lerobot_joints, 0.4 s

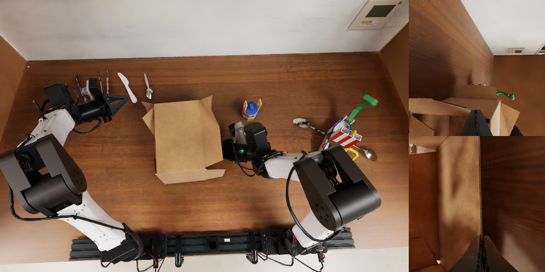R joints 21 106 34 27 -38 43, 313 -17 32, 30 78 -55, 4 -59 -81, 3. L joints 24 118 81 -25 73 -23, 463 285 149, 52 -81 -26, 7 -27 96, 0. Camera 67 31 793, 36 -2 -93, -3 -100 0
{"right_j1.pos": 21.1, "right_j2.pos": 106.1, "right_j3.pos": 34.5, "right_j4.pos": 27.0, "right_j5.pos": -38.1, "right_j6.pos": 43.2, "right_grip.pos": 3, "left_j1.pos": 23.8, "left_j2.pos": 118.0, "left_j3.pos": 80.8, "left_j4.pos": -24.6, "left_j5.pos": 72.9, "left_j6.pos": -22.6, "left_grip.pos": 0}

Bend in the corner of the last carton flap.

{"right_j1.pos": 21.1, "right_j2.pos": 106.1, "right_j3.pos": 34.5, "right_j4.pos": 27.0, "right_j5.pos": -38.1, "right_j6.pos": 43.2, "right_grip.pos": 0, "left_j1.pos": 21.5, "left_j2.pos": 118.4, "left_j3.pos": 81.1, "left_j4.pos": -25.4, "left_j5.pos": 73.9, "left_j6.pos": -22.1, "left_grip.pos": 0}
